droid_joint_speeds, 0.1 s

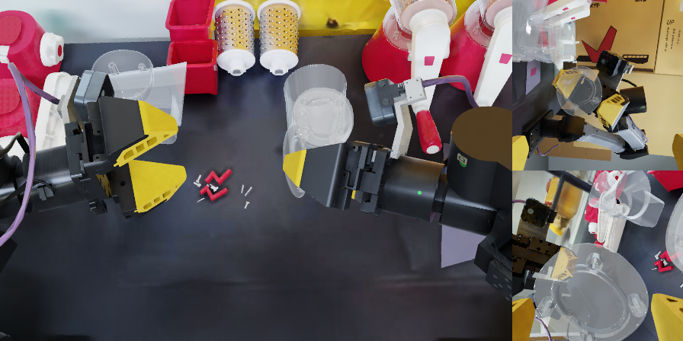R joints 37 58 25 14 -30 52, 206 -48 196, 35 89 -29, 35 -41 -84, 75. L joints -21 54 17 32 53 -89, 203 91 230, 27 -96 -5, 8 -3 100, 92. Camera -14 4 726, 37 0 -93, 1 -100 0

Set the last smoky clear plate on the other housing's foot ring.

[-0.19, 0.53, -0.22, 1.45, -0.35, 0.44, 0.38, -0.30, 0.13, 0.21, -0.17, -0.18, -0.42, 0.00]
